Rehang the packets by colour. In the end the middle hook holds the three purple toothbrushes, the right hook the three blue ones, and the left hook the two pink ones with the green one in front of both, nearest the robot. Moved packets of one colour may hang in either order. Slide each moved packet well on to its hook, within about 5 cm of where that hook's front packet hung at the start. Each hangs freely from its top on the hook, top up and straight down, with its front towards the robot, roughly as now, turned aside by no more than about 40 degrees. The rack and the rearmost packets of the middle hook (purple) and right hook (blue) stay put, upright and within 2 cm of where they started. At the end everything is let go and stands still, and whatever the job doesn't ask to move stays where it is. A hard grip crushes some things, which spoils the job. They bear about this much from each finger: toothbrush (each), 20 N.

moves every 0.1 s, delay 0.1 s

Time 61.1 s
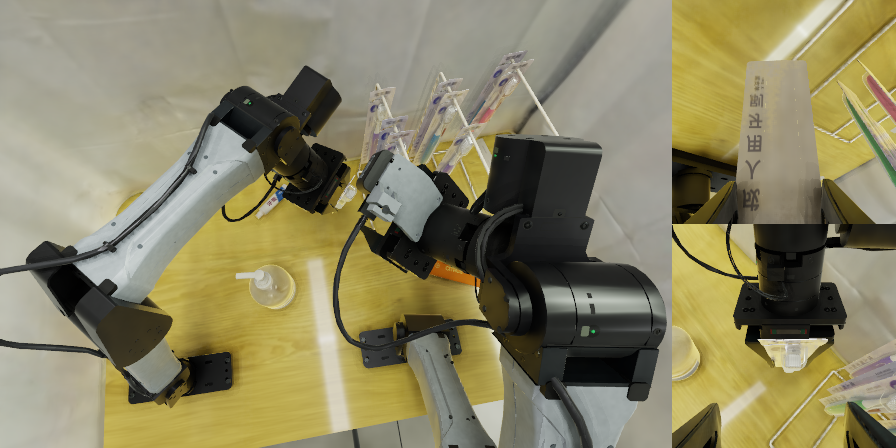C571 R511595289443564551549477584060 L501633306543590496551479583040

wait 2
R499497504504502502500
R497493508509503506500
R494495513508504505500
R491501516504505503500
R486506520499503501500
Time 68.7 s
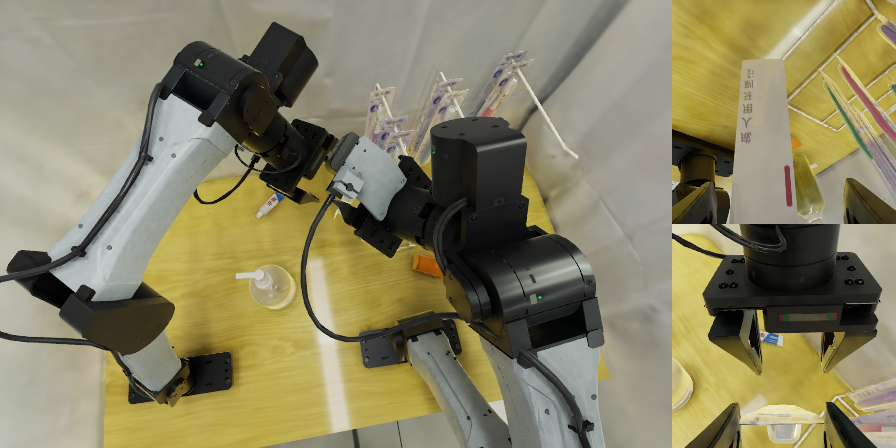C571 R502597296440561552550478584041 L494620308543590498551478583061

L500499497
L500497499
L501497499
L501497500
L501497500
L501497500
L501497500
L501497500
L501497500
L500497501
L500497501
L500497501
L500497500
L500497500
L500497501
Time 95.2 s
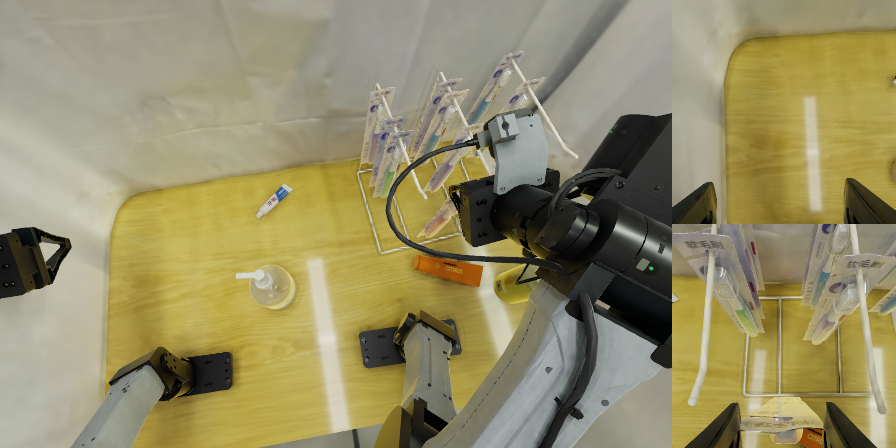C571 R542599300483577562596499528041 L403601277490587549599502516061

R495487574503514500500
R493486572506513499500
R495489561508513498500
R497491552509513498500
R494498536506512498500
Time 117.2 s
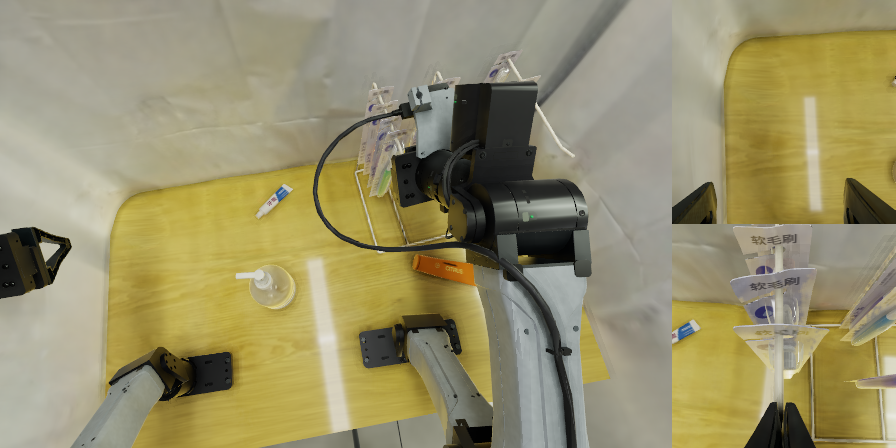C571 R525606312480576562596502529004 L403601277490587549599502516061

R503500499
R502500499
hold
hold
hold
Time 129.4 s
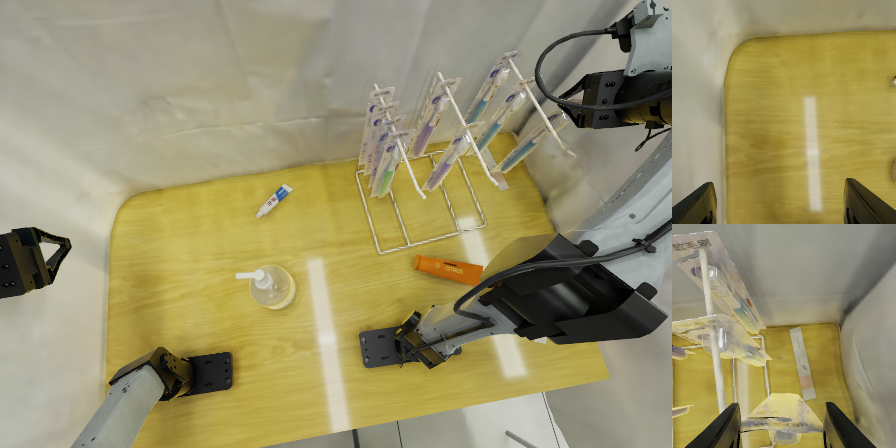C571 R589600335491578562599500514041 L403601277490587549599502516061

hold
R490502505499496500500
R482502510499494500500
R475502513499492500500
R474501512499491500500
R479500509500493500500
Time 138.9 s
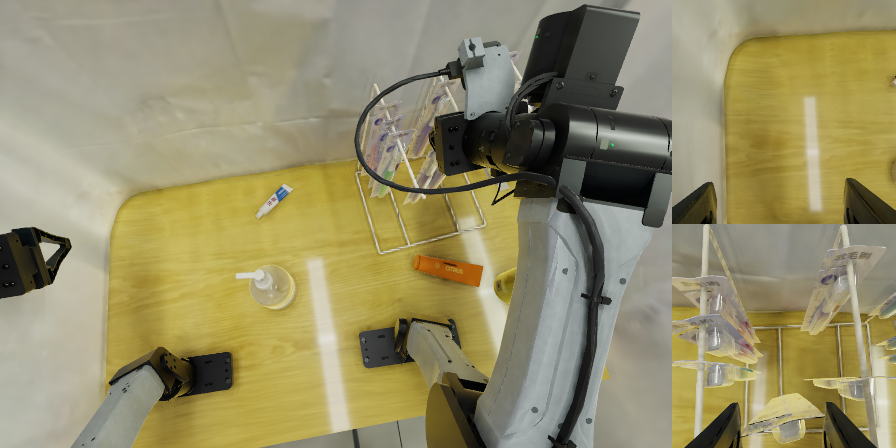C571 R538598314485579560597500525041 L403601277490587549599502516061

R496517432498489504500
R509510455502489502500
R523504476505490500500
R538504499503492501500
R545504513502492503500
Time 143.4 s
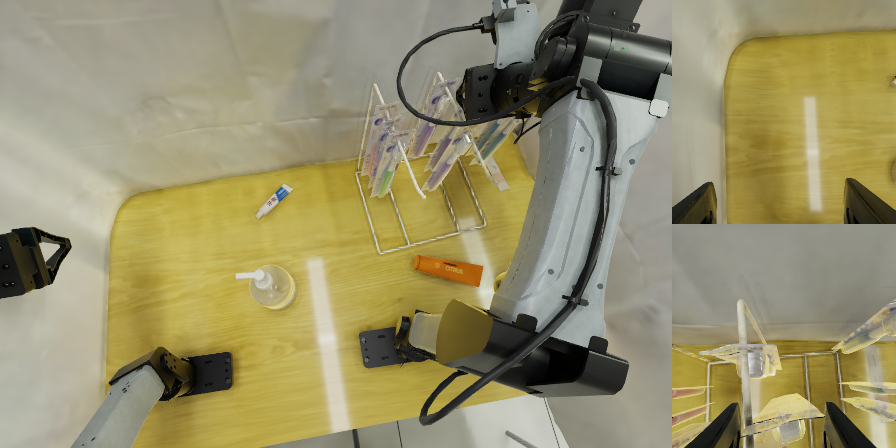C571 R550602339487578561598500522041 L403601277490587549599502516061

R485501501500495500500
R491503502499497500500
R495504503
R498504503
R500502502
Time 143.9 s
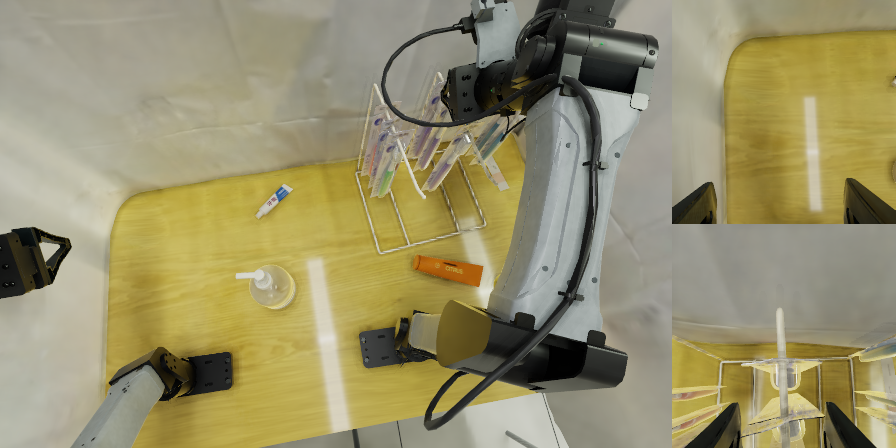C571 R545603339483579559596500527041 L403601277490587549599502516061

hold
hold
hold
R501500501500501500520
R500500501500501500520
R500500500499500500513
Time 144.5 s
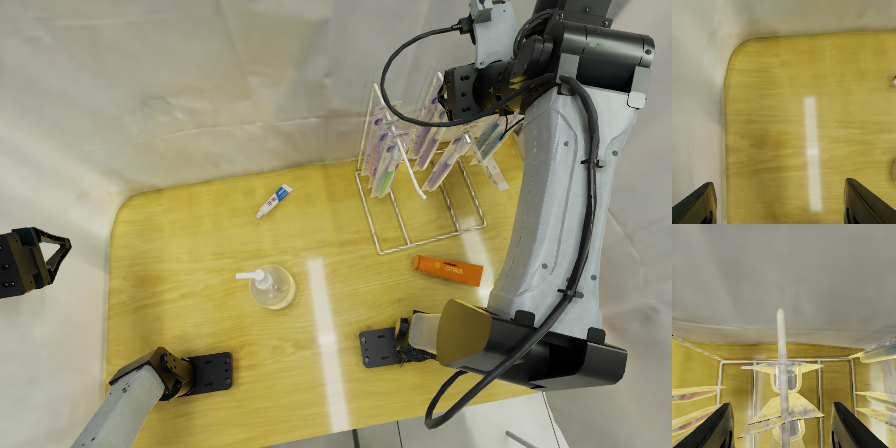C571 R545603340484579559596500527053 L403601277490587549599502516061

hold
hold
R500498499
R498494491497500501500
R496490484493500502500
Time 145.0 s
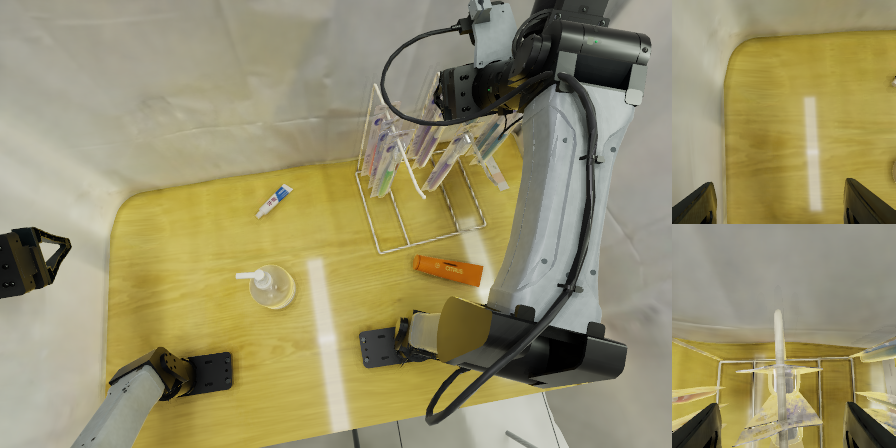C571 R546604340483580558596501527060 L403601277490587549599502516061

R498476478493499502500
R500466474494498503500
R503463465498498502500
R505465457500498502500
R505478465500498501500
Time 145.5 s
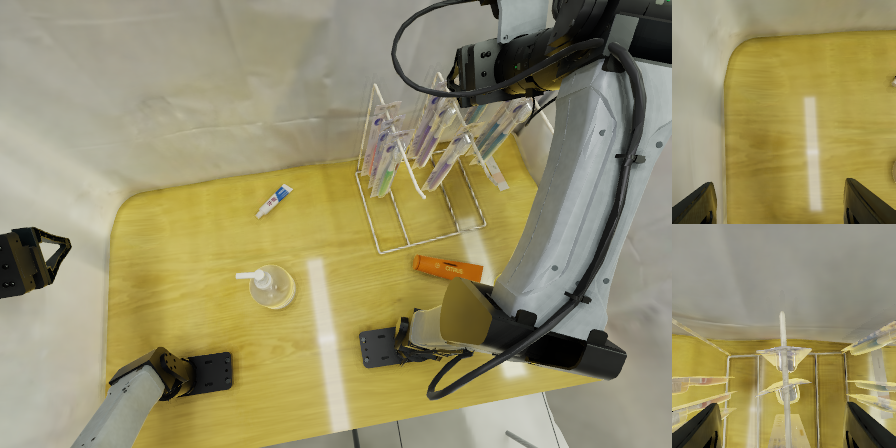C571 R547590335484580558597501526060 L403601277490587549599502516061

R505483478502499500500
R500490488
R498494492
R497495493
R497495494502497500500
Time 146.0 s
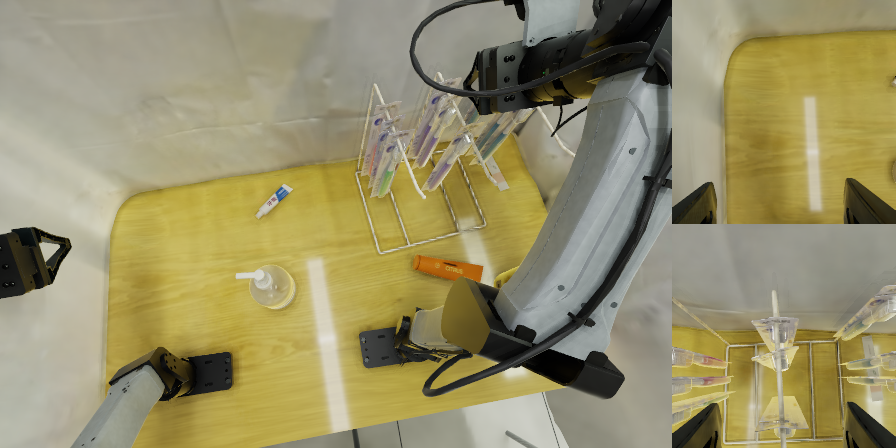C571 R549586329485580559597500525060 L403601277490587549599502516061

R497495494
R497494494
R497495494
R497495495
R498497497
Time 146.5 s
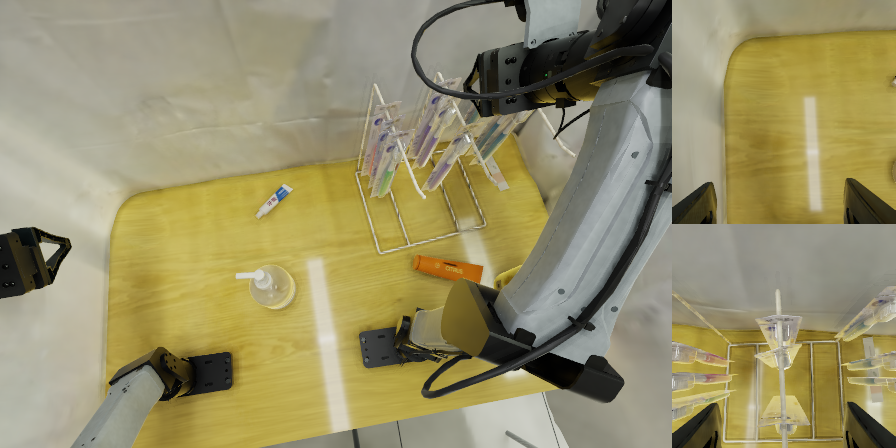C571 R549585328484579559596500527060 L403601277490587549599502516061

hold
hold
R501501501
R501501501
R501501501
R501501502
R501501502
hold
R501502501
R501502501
R501502501
R500502501
R500502501
R500502501
R500502501
R500502501
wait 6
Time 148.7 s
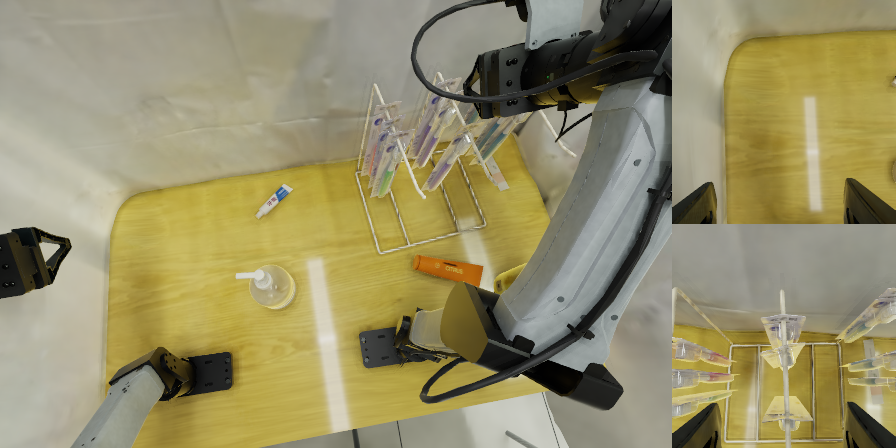C571 R549584328483578560596500527060 L403601277490587549599502516061

hold
hold
hold
hold
hold
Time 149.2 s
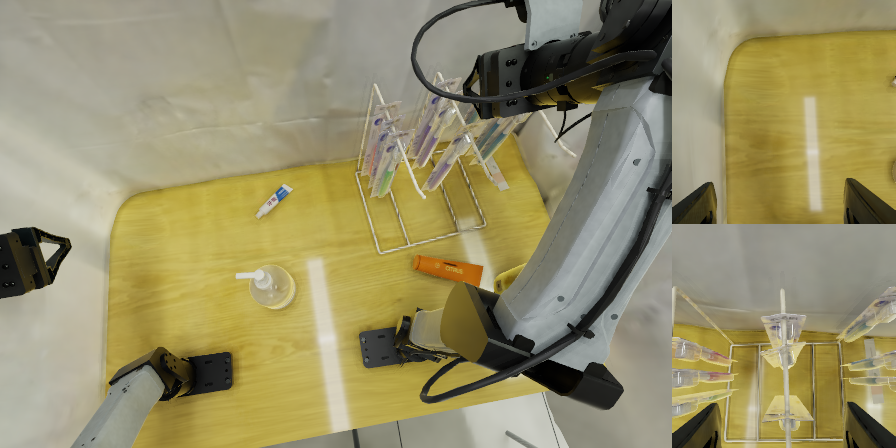C571 R549585328483579559596500527060 L403601277490587549599502516061

done
